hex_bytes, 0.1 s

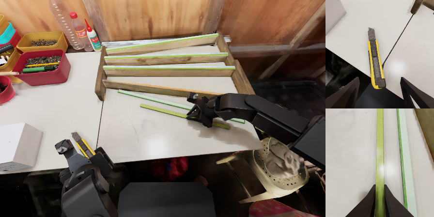R 111 521 279, -62 77 18, 28 1 96, 13. L -222 457 97, -42 71 56, 80 -1 60, 65. Base. Camera 535, 0 85 52, 100 0 0

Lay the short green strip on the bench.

7F47F0809807804809A357E27FA82B80481080A57B800800800
